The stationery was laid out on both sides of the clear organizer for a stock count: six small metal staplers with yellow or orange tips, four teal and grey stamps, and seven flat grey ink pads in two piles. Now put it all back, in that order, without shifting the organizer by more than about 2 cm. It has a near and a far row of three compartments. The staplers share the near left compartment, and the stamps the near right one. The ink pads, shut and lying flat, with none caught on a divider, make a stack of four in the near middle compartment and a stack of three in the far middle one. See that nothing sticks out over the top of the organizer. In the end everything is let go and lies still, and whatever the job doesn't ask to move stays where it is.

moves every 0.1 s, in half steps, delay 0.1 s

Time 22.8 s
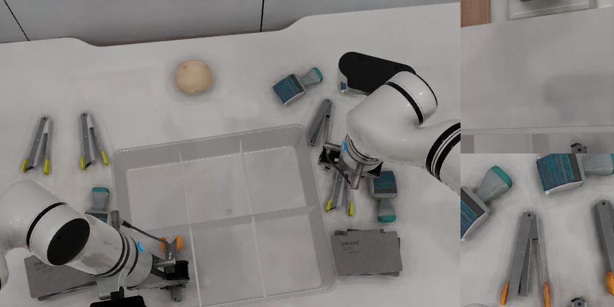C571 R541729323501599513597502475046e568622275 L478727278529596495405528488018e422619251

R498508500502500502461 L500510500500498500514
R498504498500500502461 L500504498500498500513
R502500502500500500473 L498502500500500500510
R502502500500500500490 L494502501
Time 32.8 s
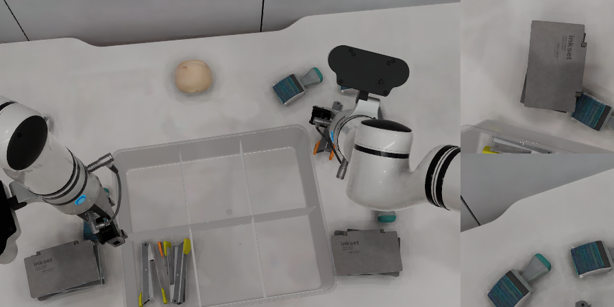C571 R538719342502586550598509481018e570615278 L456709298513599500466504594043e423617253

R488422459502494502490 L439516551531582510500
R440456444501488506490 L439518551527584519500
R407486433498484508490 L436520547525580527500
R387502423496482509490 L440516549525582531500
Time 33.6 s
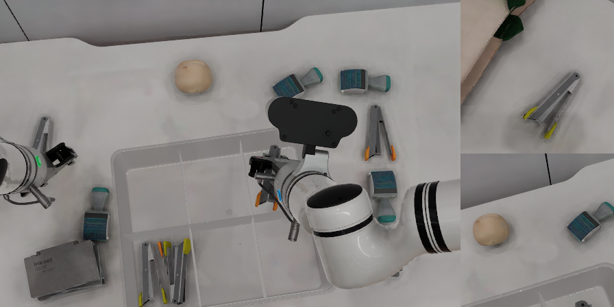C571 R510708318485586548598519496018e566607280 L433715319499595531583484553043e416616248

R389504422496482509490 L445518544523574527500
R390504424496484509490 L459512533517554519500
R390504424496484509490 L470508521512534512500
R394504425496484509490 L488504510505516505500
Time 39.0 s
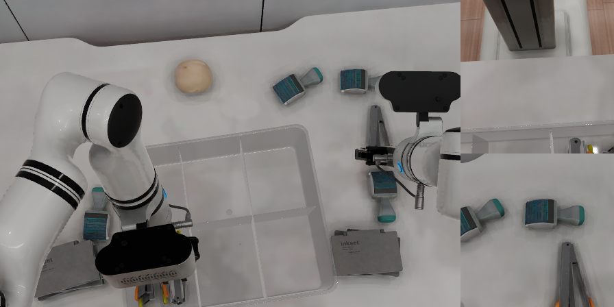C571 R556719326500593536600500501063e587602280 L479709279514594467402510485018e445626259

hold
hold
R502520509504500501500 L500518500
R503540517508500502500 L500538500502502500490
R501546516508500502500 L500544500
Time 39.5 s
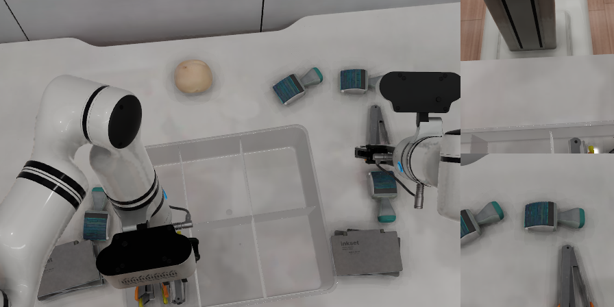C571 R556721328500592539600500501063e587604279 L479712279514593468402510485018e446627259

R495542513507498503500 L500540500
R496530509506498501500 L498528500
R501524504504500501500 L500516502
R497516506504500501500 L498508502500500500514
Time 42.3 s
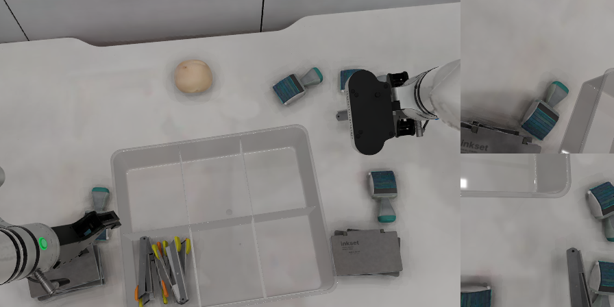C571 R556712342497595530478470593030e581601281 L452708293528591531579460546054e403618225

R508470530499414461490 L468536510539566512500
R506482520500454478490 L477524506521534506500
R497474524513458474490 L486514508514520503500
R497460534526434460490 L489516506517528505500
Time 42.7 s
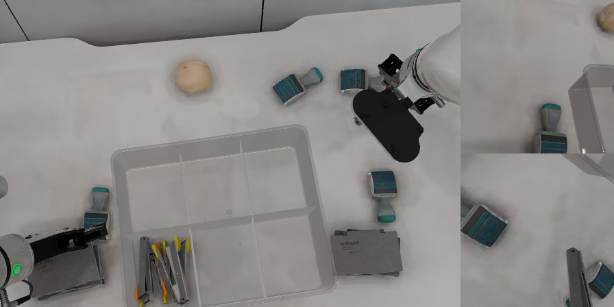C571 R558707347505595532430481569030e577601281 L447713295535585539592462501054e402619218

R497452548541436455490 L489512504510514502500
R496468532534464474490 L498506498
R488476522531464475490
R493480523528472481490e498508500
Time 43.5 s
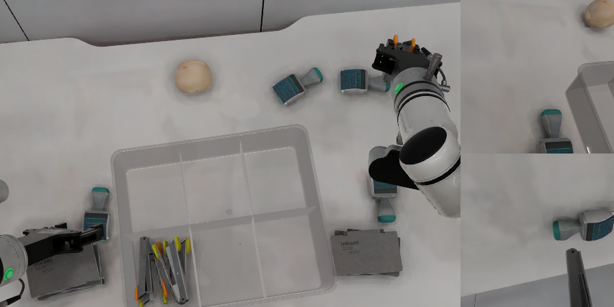C571 R559699361511562578401497516030e573603281 L446715296537583540592463490054e402621216

R497544516532476480490
R495530505514488490490
R499516496
hold
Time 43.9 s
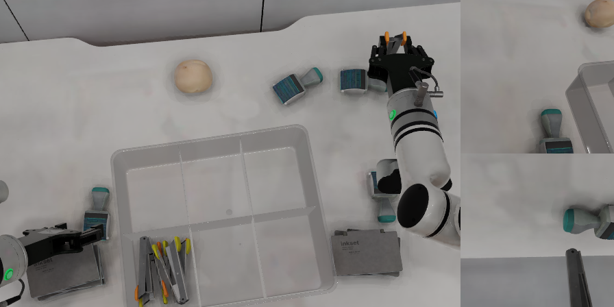C571 R558704365505546589400506502030e572619277 L446715296537584540592463490054e402621216

hold
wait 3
R501522496
R500546492
R496550487
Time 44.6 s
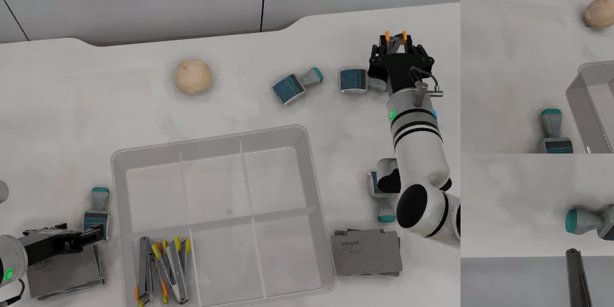C571 R558706365505545589400506503030e571621276 L446715296537584540592463490054e402621216

R496536489
R499512484
R501500474502500500490
R500500467
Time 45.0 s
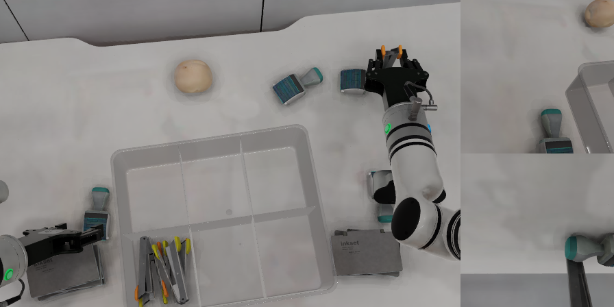C571 R558711362505545589400506502030e570626273 L446715296537584540592463490054e402621216

R503500466
R503502464
R501502464
R502500468
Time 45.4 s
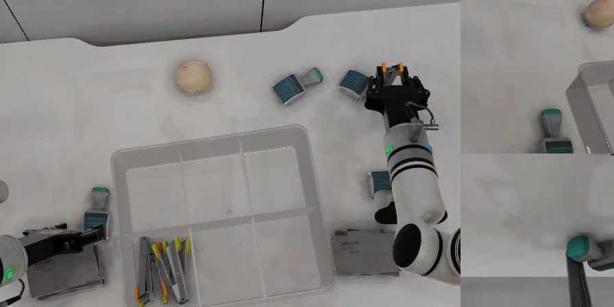C571 R558711355505545589400506502030e572625273 L446715296537584540592463490054e402621216

R502498470
R499474484
R494452497498498500490
R461450525498486498490
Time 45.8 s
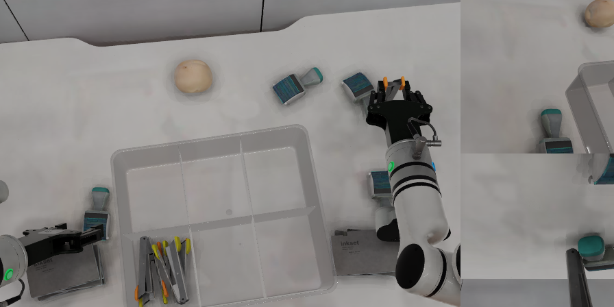C571 R557709350504546589400506502030e573622275 L446715296537584540592463490054e402621216

R433464542497474495490
R405484547494466497490
R400496552494464497490
R403502550495466495490
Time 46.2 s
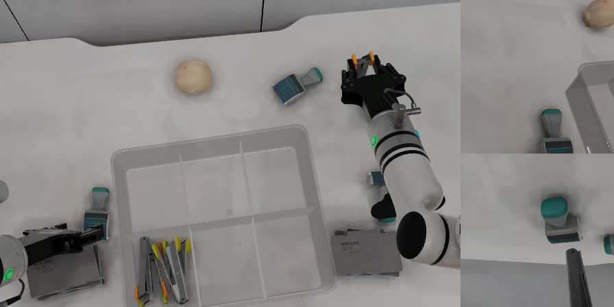C571 R543704357489549587402509483030e571615278 L446715296537584540592463490054e402621216

R408506543493468495490
R433502532494476497490
R459498525498484498490
R481502513498494500490
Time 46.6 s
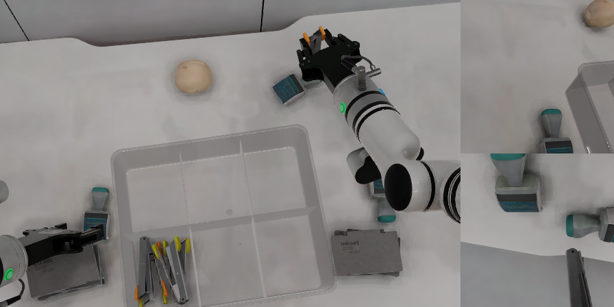C571 R528704366474552581407511464030e567615278 L446715296537584540592463490054e402621216

R493504503
R498504498
hold
hold
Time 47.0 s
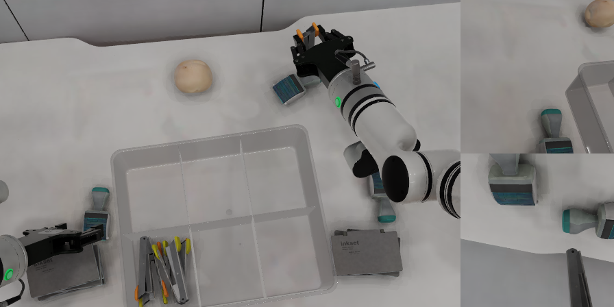C571 R526704367473552581408511462030e566617277 L446715296537584540592463490054e402621216

R499524496
R498546491
R498548487
R500536492
R508512489
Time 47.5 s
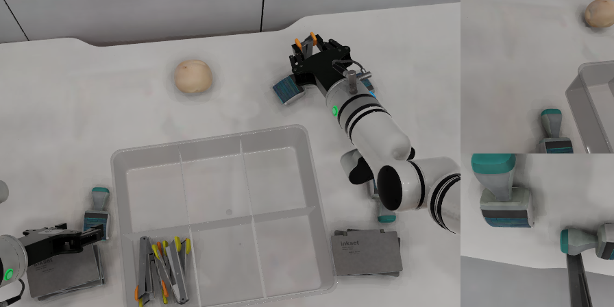C571 R526710367473552581408510462030e565623274 L446715296537584540592463490054e402621216

R511500476502500498490
R512498468
R514496470
R514498468
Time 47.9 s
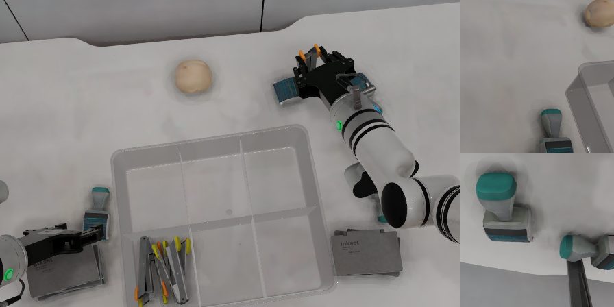C571 R528711361473552581408511462030e567622275 L446715296537584540592463490054e402621216

R514498470
R512496472
R509494473
R505476483494510509490
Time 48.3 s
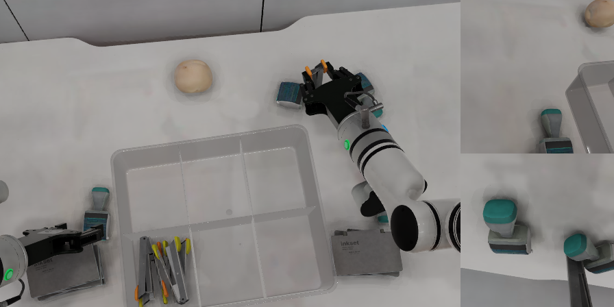C571 R530711355473552581408511462030e570619276 L446715296537584540592463490054e402621216

R504458491490518519490
R506464491482540539490
R513488484471560557490
R511504474466564563490
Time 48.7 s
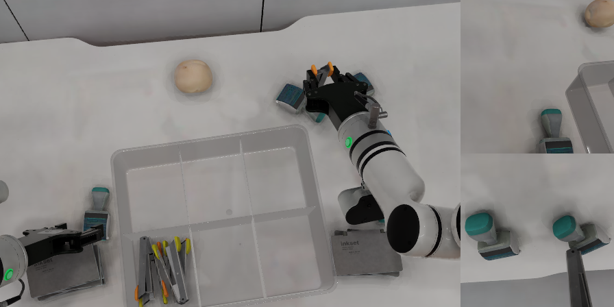C571 R531706352479556580402486484030e572613279 L446715296537584540592463490054e402621216

R513502476467564563490
R513500476467564563490
R513502476467564563490
R513502476468564561490
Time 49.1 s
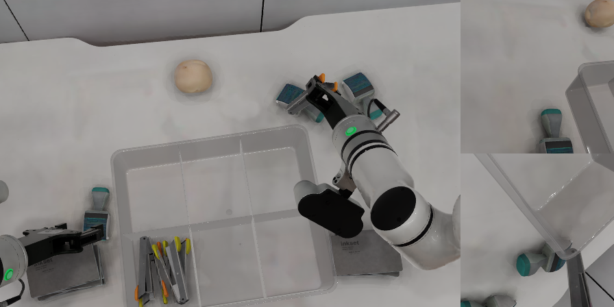C571 R531706347486567573424445536030e578612279 L446715296537584540592463490054e402621216

R513502474468566561490
R509502473472570560490
R508504471475572556490
R506508469475574554490
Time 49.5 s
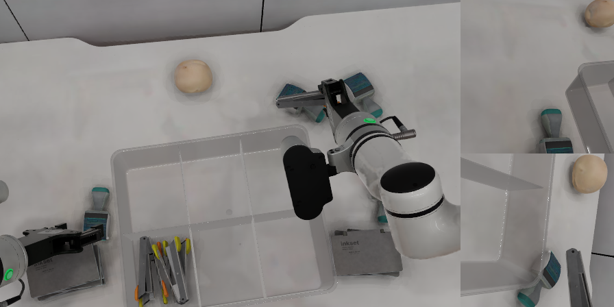C571 R532705342488575565483434573030e584613278 L446715296537584540592463490054e402621216

R504508468478576553490e508522491
R506506469480578549490e500522492
R502502470481576545490
R502502470481578545490
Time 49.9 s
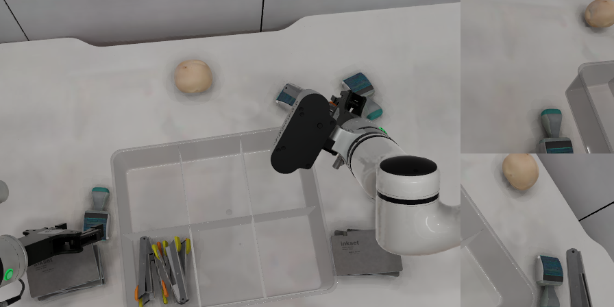C571 R534705337493581559551452572030e586618276 L446715296537584540592463490054e402621216

R504504470481580547490
R505504473481576545490
R507504473481574543490
R504504480486554532490
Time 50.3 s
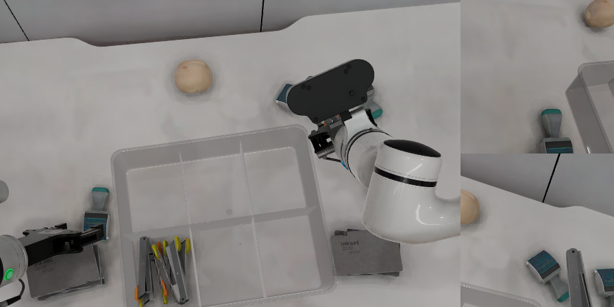C571 R534705332496586551594486532030e586623273 L446715296537584540592463490054e402621216

R503502486492534521490
R499500494496518511490
hold
hold
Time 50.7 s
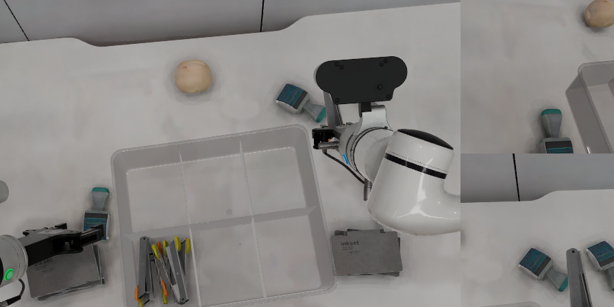C571 R535705330495588547599500510030e586626271 L446715296537584540592463490054e402621216

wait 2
R480488486494498501490
R463476470485498501490
R431480448473498503490
R412494428461498503490
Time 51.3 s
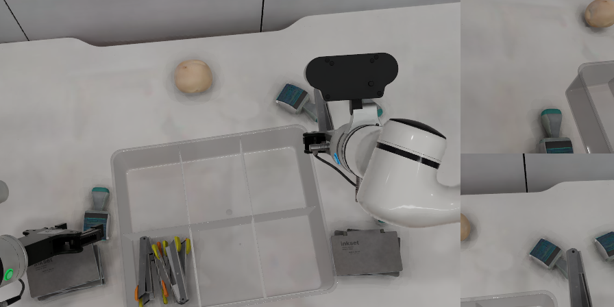C571 R530703326494592539599502510030e582624273 L446715296537584540592463490054e402621216

R398502417456498504490
R398502415456498506490
R400502416464498505490
R403502420473500505490
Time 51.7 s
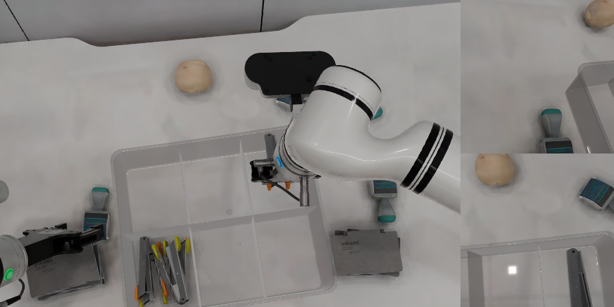C571 R511703310491599510599508508030e565620275 L446715296537584540592463490054e402621216

R403504420489498506490
R407506421505498507490
R404508418517494509490
R402508418522494512490e467510481
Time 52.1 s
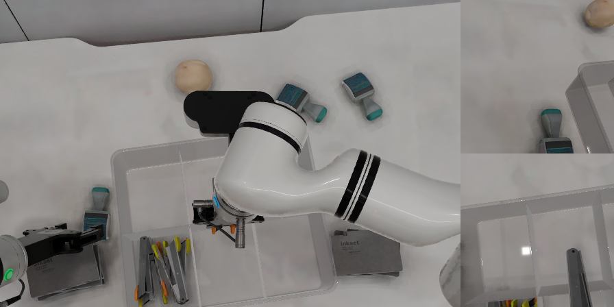C571 R493704295487599506599513506030e552620272 L446715296537584540592463490054e402621216

R404512418522494512490e457502480
R405512425522494512490
R429512444517494509490
R452512454509496506490
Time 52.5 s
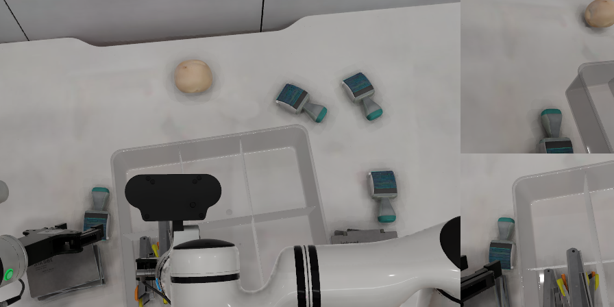C571 R475706280479595521598519509030e545622268 L446715296537584540592463490054e402621216

R479506482e477484493
R491502492e487480504
R497494507
R501498506
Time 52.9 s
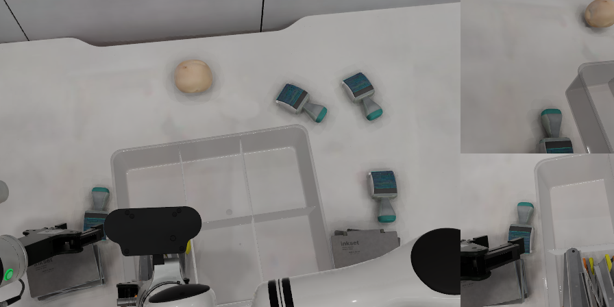C571 R471708276477594524597521511030e540621265 L446715296537584540592463490054e402621216

hold
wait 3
R498520498 L506518513502500502500
R498540498500498498490 L511536527506502503500
R501544496 L515540529507502503500
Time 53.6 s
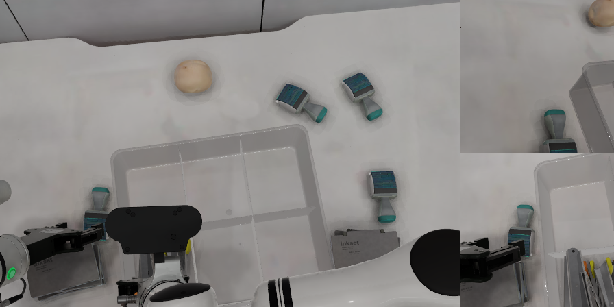C571 R470710277477594524597521511030e540622265 L445717297536584541593465490054e403623217

R499540496e487492495 L511536527507500503500
R496526499 L505528517506500503500
R495512503 L504520511506500503500
R500506502500502500516 L503516507
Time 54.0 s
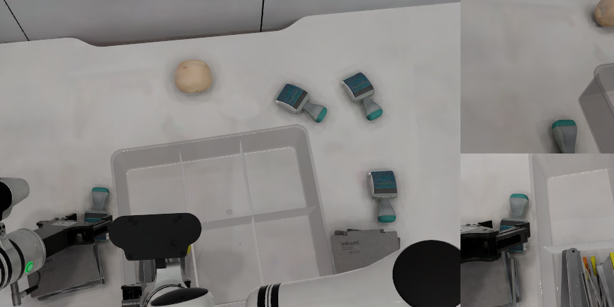C571 R470717276478595524597520512030e538621264 L447724301534583545594468488054e407628219

R500502500500502500516 L501516504504498503500
R502500502500500500513 L497508504502498502467
R504500503e495480507 L500502500500500500467
R521480508498500498500e509464526 L500500500500500500478
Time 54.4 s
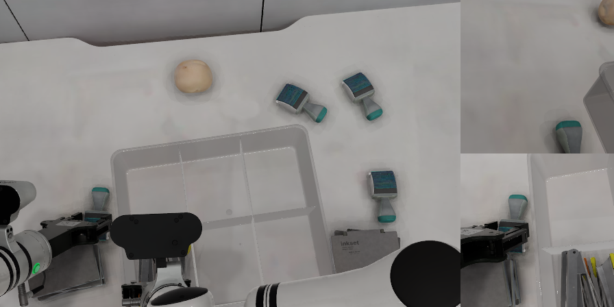C571 R471718276478595524597520511045e538620264 L447726302533582546594469488041e409630220

R530454514496500497500 L498500502500500500484
R577466535491502494507 L498498502500500500484
R613486546487504491507 L496498501500500500484
R636496557486508489505 L492470509
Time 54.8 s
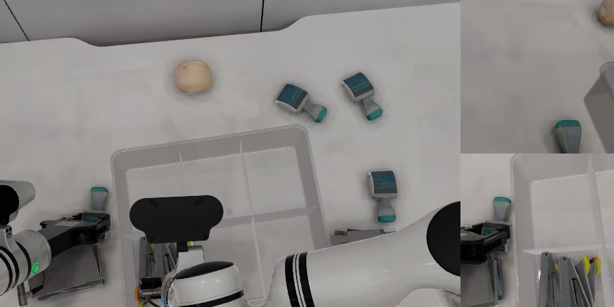C571 R481712279481596518598518511049e546614271 L447726302533582546594469488038e408629220

R632494554485506491500 L489442516
R634494554486506489500 L483418523
R635494552484506489500 L482414521
R631494550483506491500 L508422512504516509490
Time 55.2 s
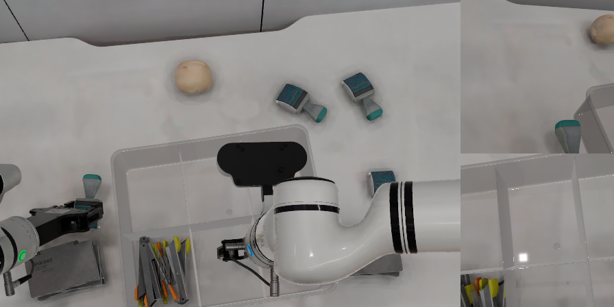C571 R507711288488599508599511508052e566611279 L445715305533582546594468488038e405623221

R635494550486508489500 L538430505507528516490
R635502550486508489500 L583462494510546520490e500464545
R631510550484508489500 L608488488514558525490e515484560
R624524544484508489500 L625496487513562527490
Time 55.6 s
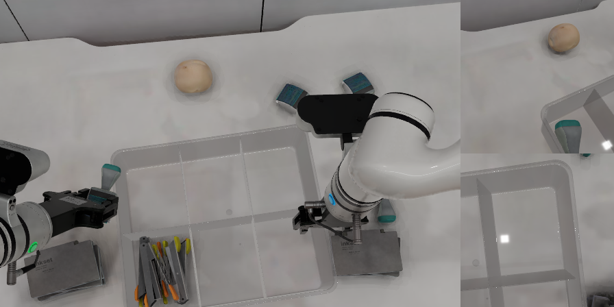C571 R533711298495600497600505506052e580609279 L456705303534584542591480465038e403615227

R613534538485506491500 L628494492515562525490
R585532526489506494500 L629496486515564525490
R560526518493506495500 L629498486515564525490
R523514507 L631496487514562525490
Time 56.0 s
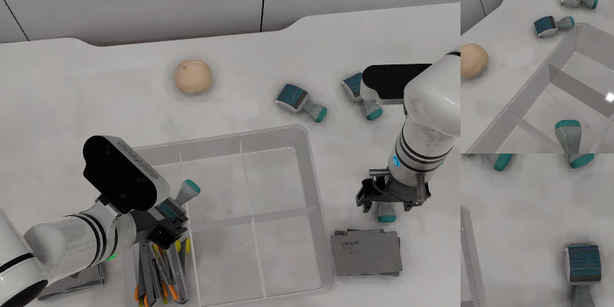C571 R555717306501599489600499503052e583612278 L480705300534587534569501428038e412617241

R506506499 L631496485514562525490
R497502495 L627496484514562525490
L624498481512560525490e617478578
L596496488509544516490e595476555
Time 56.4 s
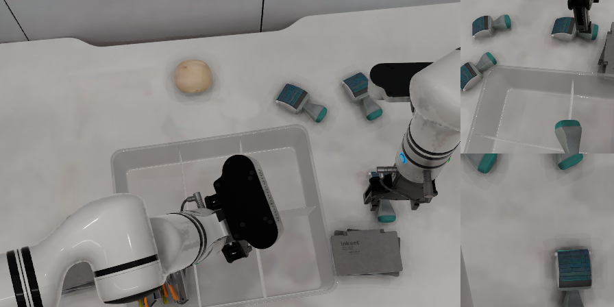C571 R557718306502599488600498502052e582614278 L505706296531591527530518406038e429617257

L570492495508530510490
L531498500505514505490
L513498498
hold
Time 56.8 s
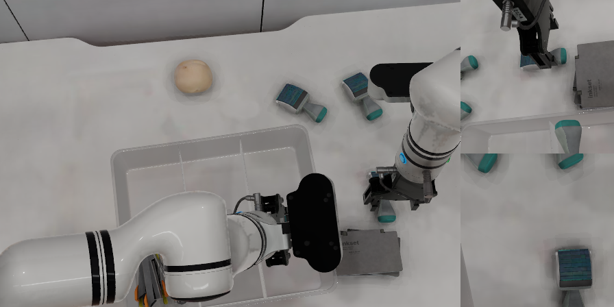C571 R556718306502599488600498502052e582614278 L516705295530592526512523404038e441614263

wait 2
R499518516504498501500 L500522498
R498534532510496502500 L501546496
R496540534512500502500 L502560492
R497540528510500502500 L503558494498500500490
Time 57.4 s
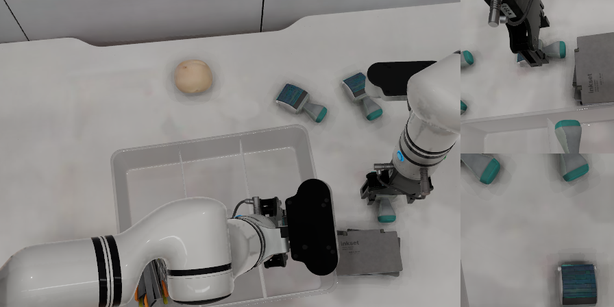C571 R556722310501600492600499504052e580616277 L516711295529592527512524404038e442617263

R501532518508500500500 L503554494
R500524510506502499500 L505548495
R501518506506500501500 L503532496
R502516509 L502520498
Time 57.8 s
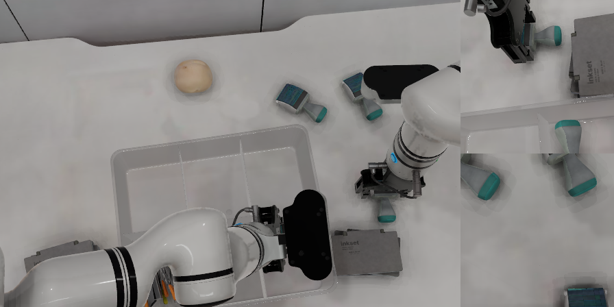C571 R556728314500600497600500504052e577620276 L516721295529592526512524404038e445623260

R503508505502500500469 L500510500498498500514
R502502502502502500469 L500504500498498500507
R502498502502502500480 L500500502
R509498508500502498486 L499500504
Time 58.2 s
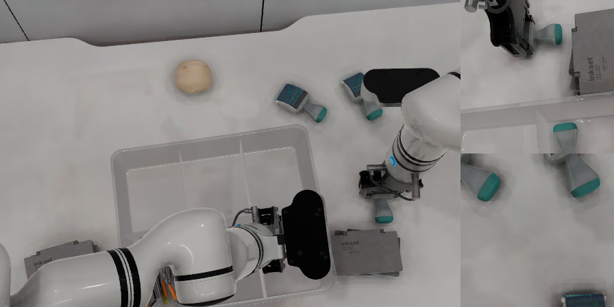C571 R555730314499600499600501503037e578620276 L516723295529592526513523403046e445624260

R499470506500492498486 L498470502
R485440503500484500486 L498438502e482472511
R467424490499458504490 L460434496499500504500
R458422474499438506490 L417446488494500509500
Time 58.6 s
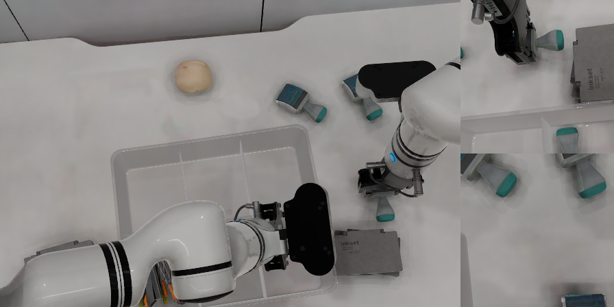C571 R553723313499600497599501514037e580616277 L516715295530592525512522403045e442620261

R444436461496430509490 L383464486491498513518
R445450459497432507490 L370474487489496512518
R444470454497432507490 L361488481489496514512
R440482454497430507490 L363494482489496514500
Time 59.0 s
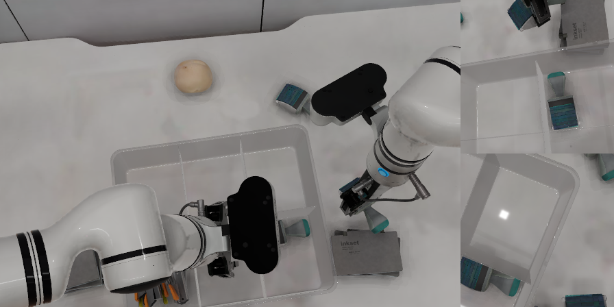C571 R542711304496600493580507560037e582610279 L494708291523595519510517402061e428610259

R442492454497432507490 L364502478489496512500e437450467
R440498452497432507490 L365506480489496512500e444456465
R442500452495432507490 L367504482489496512500
R440500452495430507490 L367506481489496512500
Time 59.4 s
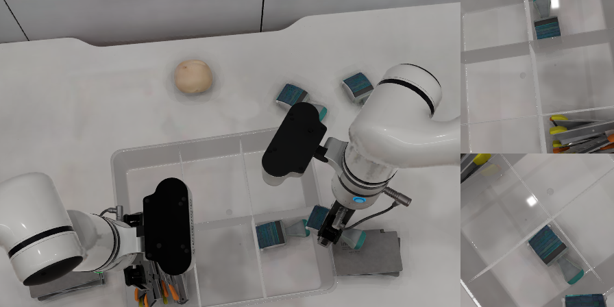C571 R531710295495599488540513591037e577610280 L468708287514598512508511401062e416601253

R442500454495434507490 L366510476489496512500
R442500454497436507490 L368510477489494512500
R457500467497452506490 L372510477489494512500
R471500480497468504490 L376510476490496510500
